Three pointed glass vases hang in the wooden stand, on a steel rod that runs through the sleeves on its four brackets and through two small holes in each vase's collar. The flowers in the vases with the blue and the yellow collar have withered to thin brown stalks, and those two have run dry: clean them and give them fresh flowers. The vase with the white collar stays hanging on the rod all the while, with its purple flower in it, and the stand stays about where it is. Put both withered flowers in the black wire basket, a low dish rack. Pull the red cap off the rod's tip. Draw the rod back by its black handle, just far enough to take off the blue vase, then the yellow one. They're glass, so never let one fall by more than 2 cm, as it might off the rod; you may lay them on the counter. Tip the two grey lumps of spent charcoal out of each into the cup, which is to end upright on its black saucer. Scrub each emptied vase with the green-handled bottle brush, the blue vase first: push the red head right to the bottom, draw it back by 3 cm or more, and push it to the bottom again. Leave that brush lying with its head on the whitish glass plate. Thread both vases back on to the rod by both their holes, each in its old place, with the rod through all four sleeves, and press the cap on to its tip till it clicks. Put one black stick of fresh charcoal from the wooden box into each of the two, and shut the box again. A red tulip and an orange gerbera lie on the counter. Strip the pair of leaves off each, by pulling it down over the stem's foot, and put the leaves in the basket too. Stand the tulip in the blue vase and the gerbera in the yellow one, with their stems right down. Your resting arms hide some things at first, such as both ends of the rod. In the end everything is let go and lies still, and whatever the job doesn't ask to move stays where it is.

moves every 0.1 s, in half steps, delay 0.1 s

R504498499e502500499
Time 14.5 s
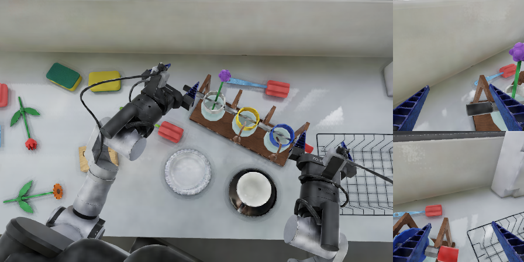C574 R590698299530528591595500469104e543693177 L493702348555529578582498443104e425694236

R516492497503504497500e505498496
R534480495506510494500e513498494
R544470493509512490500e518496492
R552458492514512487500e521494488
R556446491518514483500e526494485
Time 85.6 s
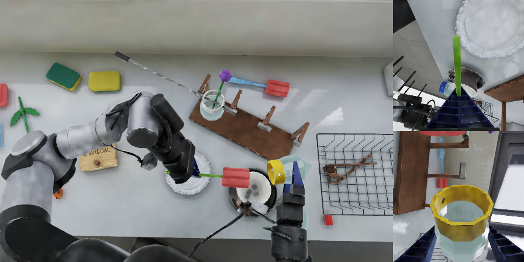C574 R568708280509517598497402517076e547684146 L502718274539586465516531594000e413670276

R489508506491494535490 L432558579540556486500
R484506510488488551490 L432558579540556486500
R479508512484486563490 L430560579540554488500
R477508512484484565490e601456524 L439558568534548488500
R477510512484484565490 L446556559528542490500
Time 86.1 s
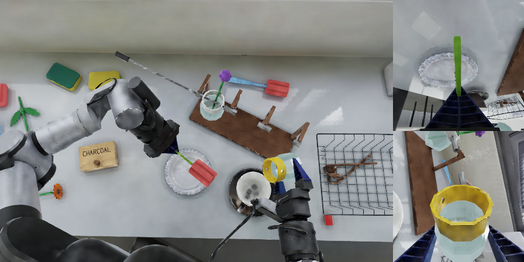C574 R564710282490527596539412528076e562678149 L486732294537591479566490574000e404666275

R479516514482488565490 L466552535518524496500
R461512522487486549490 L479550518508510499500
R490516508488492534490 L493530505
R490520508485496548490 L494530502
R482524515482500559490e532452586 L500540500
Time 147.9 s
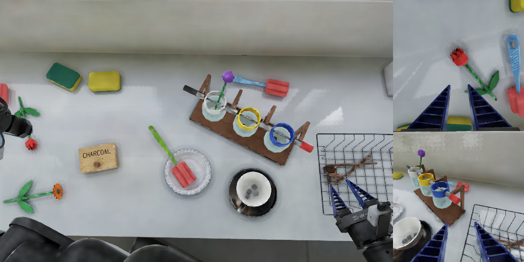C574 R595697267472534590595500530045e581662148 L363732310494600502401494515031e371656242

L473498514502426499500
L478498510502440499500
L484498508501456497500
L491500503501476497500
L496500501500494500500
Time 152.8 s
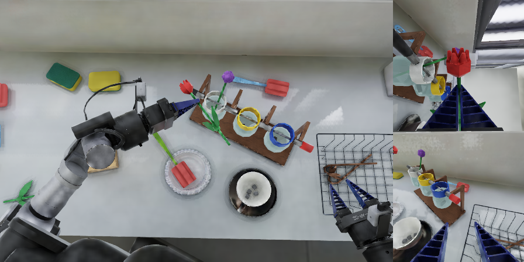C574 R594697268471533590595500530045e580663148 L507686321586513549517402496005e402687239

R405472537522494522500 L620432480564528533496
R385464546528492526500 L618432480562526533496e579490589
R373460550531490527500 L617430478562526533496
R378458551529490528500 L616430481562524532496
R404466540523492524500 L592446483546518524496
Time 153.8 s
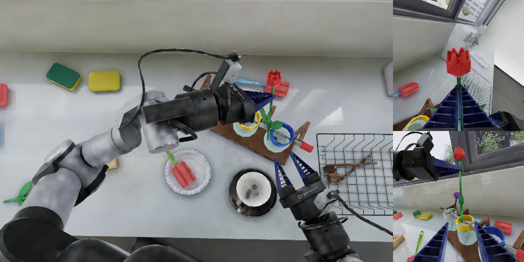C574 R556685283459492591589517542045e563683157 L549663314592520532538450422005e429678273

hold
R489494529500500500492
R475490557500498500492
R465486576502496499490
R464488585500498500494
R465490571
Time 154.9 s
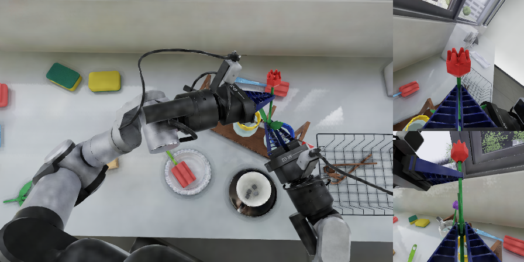C574 R548681304457492590588516544014e566684174 L549663314592521532538450423005e429678273

R498502501500500500487
R498500501500500500487
R499516492
R502530482
R505550473
R507564466 L498494505
R508570461 L499496503
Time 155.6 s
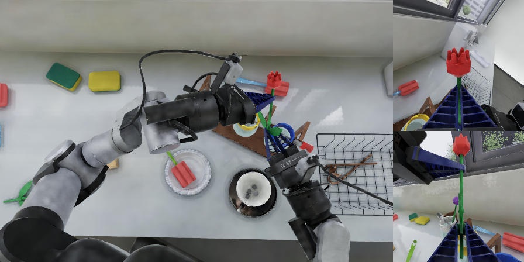C574 R548687301456492590588515544014e563686172 L549664314592521532538449423005e429678272

R508568461
R500552445498504505490
R492528433498504505490
R539510429494508513490
R595500431490514520490
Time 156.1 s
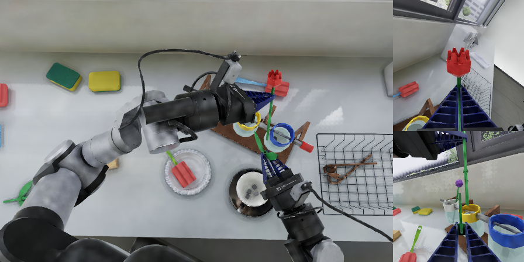C574 R549699287459492591589520542014e556687162 L549663314592520532538450422005e430677273

R624504436487516517490 L530508496509512507496
R621508441484516514490 L561512492518524515496
R627512456479518507490 L585514494526532521496
R629516468475516502490 L597518494529538524496
R634518483471516495490 L600518495529538524496
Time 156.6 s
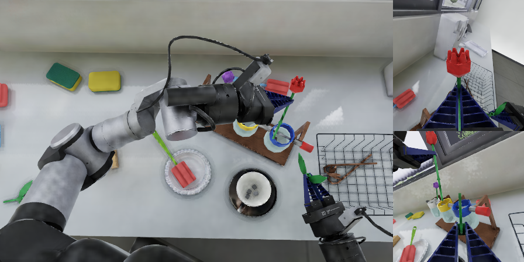C574 R580701272472502596590536525014e564679152 L563666311595527517526466409005e438668281

R636520495467516490490 L601518497531538523496
R633520505463516485490 L585518496526530519496
R631524505459516485490 L568516500519522517496
R631518505456518482490 L535512503508512510496
R632516503452520478490 L508502506
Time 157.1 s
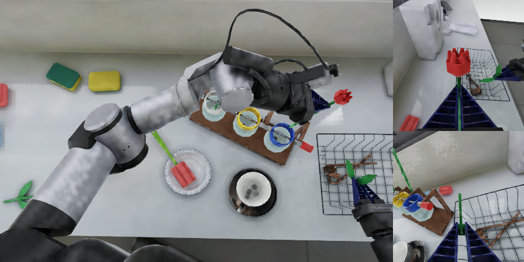C574 R615707272489537592595531498014e584662157 L584670309591541497501491400005e461650285

R630510502448522473490 L498502505
R631506499445524470490
R599500499458518476490
R570500501469512483490
R534504499482506491490
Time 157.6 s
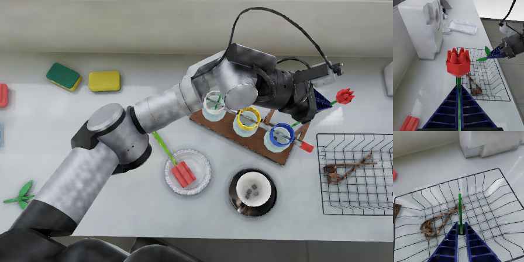C574 R646709271517572567596503472014e597642172 L585670309591542497501491400005e463648284

R506498504
R497506499
hold
hold
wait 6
R500534500 L496518499
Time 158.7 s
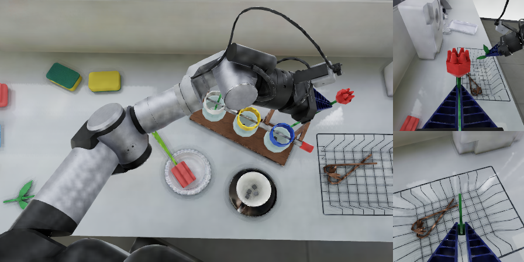C574 R649709271520574564595500470014e597642177 L584670309591542497501491400006e462649284

R500566500 L492534496499498498495
R499596496 L486550496
R501606497 L483554493
R501598496 L485562493498500507495
R502578495 L489566491496500514495
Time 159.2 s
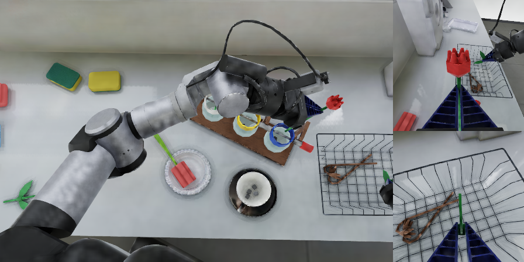C574 R648729272520575564596499471014e594651182 L582679308591542497502490401006e460654283

R506534500503502501527 L492568490495502517495
R504504501503502501527 L492568490495500517495
R505492502502502499520 L490562491496500512495
R503496503 L488558489499500509495
R504498499 L485544494501500502495
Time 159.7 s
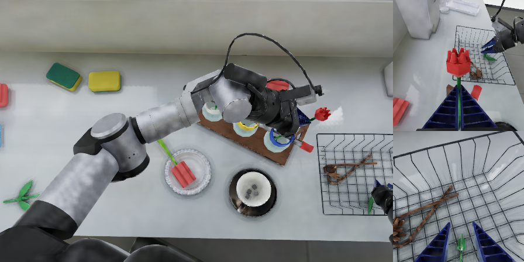C574 R648737271520574564595500470039e591656186 L579695306585552495503486401006e461656281

L489528493504500492495e475522500
L495514498502500493495
L497510497
hold
hold
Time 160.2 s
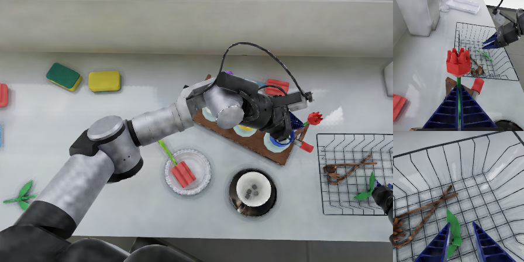C574 R649737271520574564595500470039e591656186 L578700305587550496502487401006e458660281

hold
hold
hold
R500466500 L500502500500500500526
R501432502 L500502500500500500526
R484396501504492499500 L473486501500500500518
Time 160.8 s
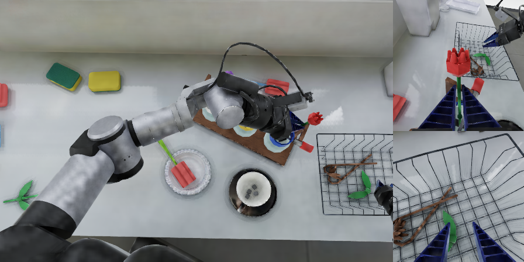C574 R649732271520574564595501469039e592654182 L578700305587550496502487401020e456660281

R464380500506488500500 L448472501
R422396495519474500500 L408482498
R382424494529462498500 L385496485500504500500
R361460483532458500500 L371514481498504501500
R358462488534456501500 L373522476
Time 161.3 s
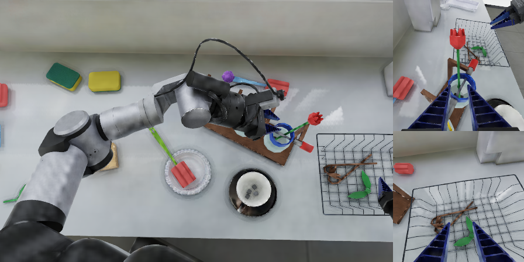C574 R631706270505562578600503491039e595644162 L557697305587550495502487401030e436663284

R361468485535458503500 L371528475496502499500
R366464485535460503500 L373526474497504499500
R394472488528470503500 L372528479498502501500e389508454
R423478493522476501500 L373528476497500503500e395500447
R461488497511488501500 L371530475496498508500
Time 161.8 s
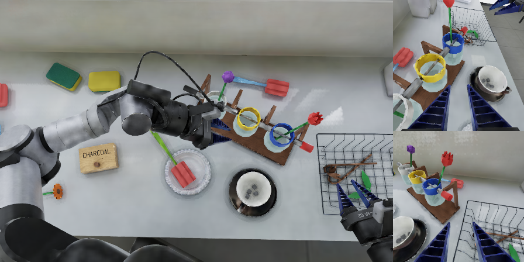C574 R598698267475537589596500527039e585655148 L523703299586550492499485401030e405664277

R492496501 L373530474497498510500
L374530472496496514500
L373532470495492517500
L376534465496492518500e424448440
L376536465497492522500e433442441
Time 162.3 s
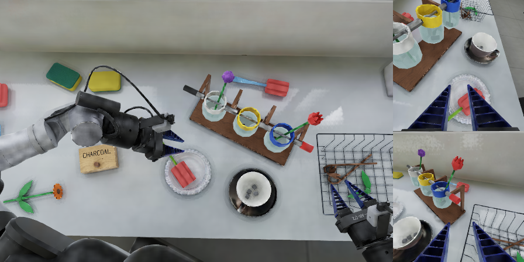C574 R595697267472534590595499530039e583658147 L490711292580559494506482402030e380654263

L375534463498490524500
L377534462496488525500
L376538460495490527500
L374536461495490527500
L374534461497490527500e475442441
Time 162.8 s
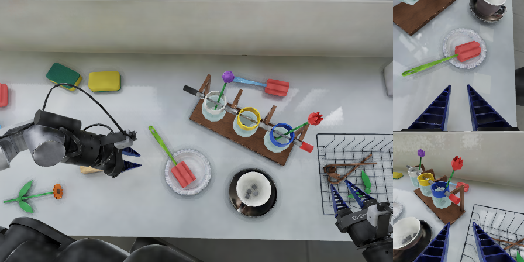C574 R595697267472534590595500530039e583658147 L457721283565576499519482403030e367635250

L374534461497490527500e479460433
L374530461497492527500
L372528462497494528500
L372522462498498530500
L371518462498502530500
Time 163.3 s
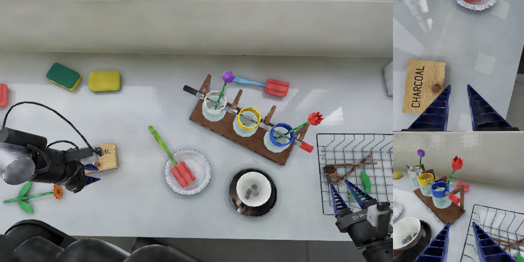C574 R595697267472534590595500530039e583658147 L424729274544590501529486405030e363624234

L371510464498508532500
L369504463497512535500e501476453
L371498464498514532500e504478456
L374496467498516532500
L400496473499512528500
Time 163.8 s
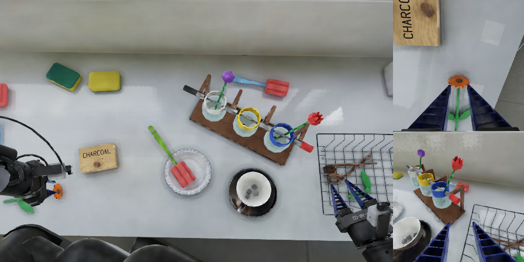C574 R595697267472534590595500530039e583658147 L394731266519598497524493403030e363617224

L428496481500510519500
L464498489499506509500
L488498496
hold
hold
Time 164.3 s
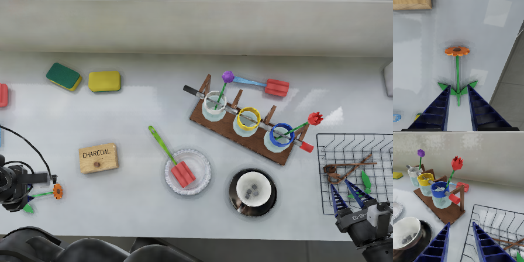C574 R595697267472534590595500530039e583658147 L378730262504600496517495402030e363613221

hold
L499524498
L499548498
L499562498
L500566500
L502556499e499528539
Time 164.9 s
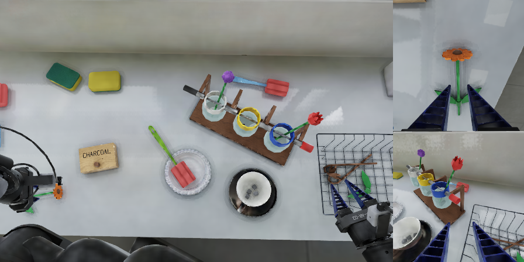C574 R595697267472534590595500530039e583658147 L378740261504600496517495402030e363618225

L502546499e498522532
L499526498500502500470
L499508498500500500470
L501500502500500500484
hold
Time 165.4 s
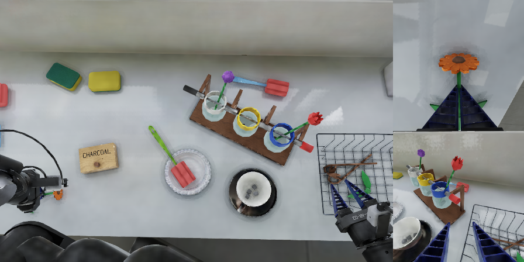C574 R595697267472534590595500530039e583658147 L378747261504600496517495402005e362622230

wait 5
L500470500
L500440500
L515406507501496497496
L529386511500492494496
L572420530500480483496
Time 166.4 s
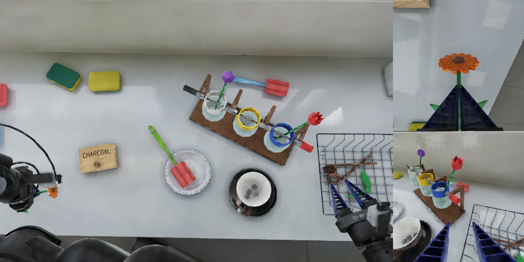C574 R595697267472534590595500530039e583658147 L380733262506600495520494402005e363614227

L607458546502468476496
L625476550501466472496
L627482549500466470496
L627486549502466470496
L628486547500464470496
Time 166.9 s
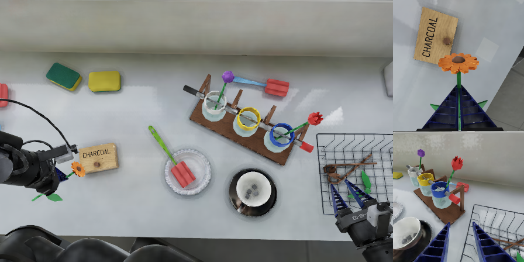C574 R595697267472534590595500530039e583658147 L409723273530595501548486413005e363614230

L630482546502468470496
L628480547504472469496e500534538
L625476543508478468496e501540534
L628470547511484464496
L626466545517492462496
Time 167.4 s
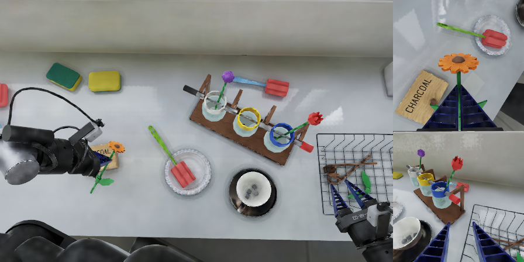C574 R595697267472534590595500530039e583658147 L439718285551585515564474428005e364620240

L622462547521498463496
L623454542525504464496
L623446544530510464496e515608506
L623442538527510469496
L621442537523506475496
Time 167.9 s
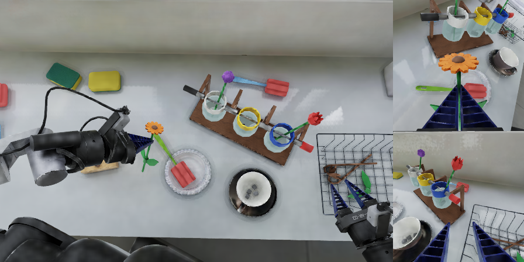C574 R595697267472534590595500530039e583658147 L474706298577556530553469421005e368641247

L622438530517504481496
L623436525514504487496
L626432516512502492496
L625432512507500495496
R472490512504496511500 L625428507
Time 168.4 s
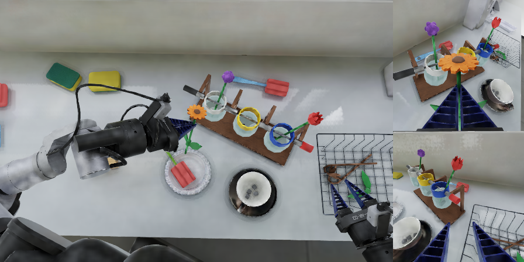C574 R595697267472534590595500530039e583659148 L505691305583543535549474417005e388669257

R445480523507494521500 L624430510504500501496
R410470540513490531500 L623432508
R388460549516488541500 L623430508504498501496
R380456552517486543500 L618436510
R382456551517486543500 L616436506503500501496
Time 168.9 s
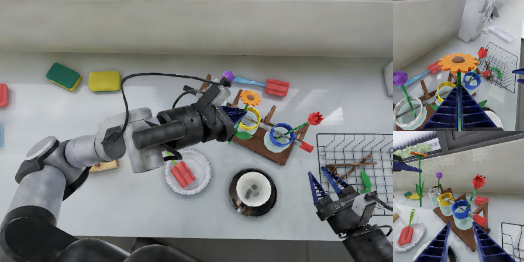C574 R576690276459516590590521538039e580666152 L537674308582543538551476417005e422674275

R406466539514488533500 L592450508e609472521
R430476529510492524500 L570462505503498501496e583478507
R465488516504496511500 L534484505
R489498504 L511494501
hold
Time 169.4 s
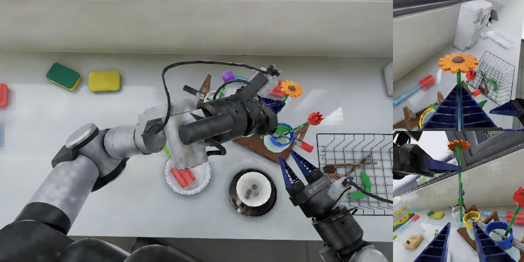C574 R558683284451497587581537547039e574675160 L554665309581543539552478417005e444669280

hold
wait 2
R486498526
R472496554
R459492571503498501492
R457494578503498501492
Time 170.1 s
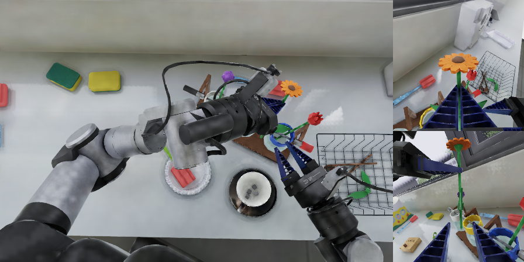C574 R554683291451498587581536546038e575676165 L554665310581543539552478417005e444669280

R463494566
R471496550
R484500527500500500468
R493498509500500500468
R501500502500500500483
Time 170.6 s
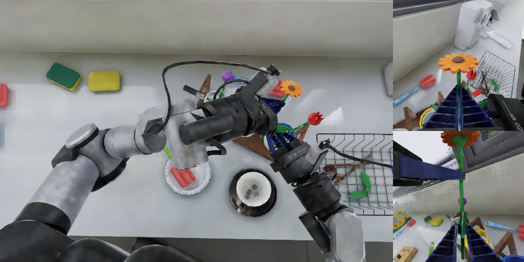C574 R547682304450497587580536547015e575677176 L554665310581543539552478417005e444669280

R498500501500500500487
R500500500500500500487
R500500500500500500487
R496516495
R492530488
R488550479
R488556477
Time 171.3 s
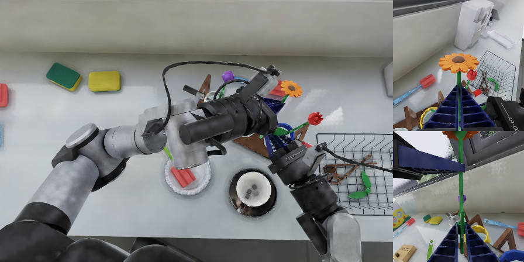C574 R546686302451497587581535547014e573679175 L554665310581543540552478418005e444669280

R487566475
R488568472
R487546456
R484520442497500497490
R540508444488496485490
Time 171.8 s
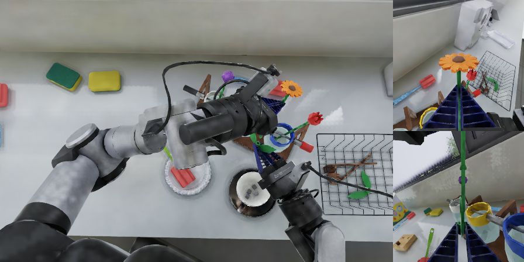C574 R542700293450498587581536547014e567683169 L554665310581543539552478417005e444669280

R599508451481494475490
R630504459478496467490 L502508523505498502496
R627506462474500469490 L502516544511498507496
R629504464472508469490 L502528567517496511496
R629502464471512470490 L504532579522494514496
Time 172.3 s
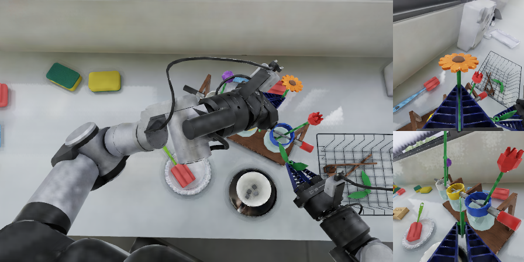C574 R568703281452527583587526542014e582667161 L555667315580543542553484417005e444668280

R627500469469518471490 L503530569519494512496
R630502472468524469490 L501524552514496510496
R625514482469526473490 L499514528506496504496
R624524491471528476490 L499508509
R625534499474528479490 L500504500
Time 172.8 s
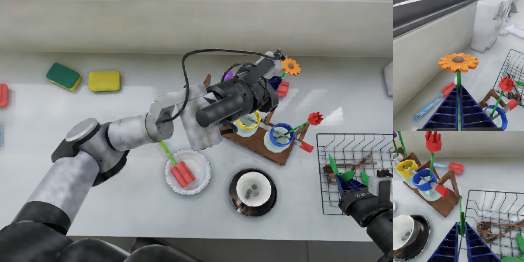C574 R603706273480561577598511517014e594645161 L556671328575542551557497418005e445666282

R623540508477528483490 L498504501
R592534510482524489490 L498504501
R565524509487518494490 L498504501
R531512504494508496490 L499504503
R509504501 L499504503
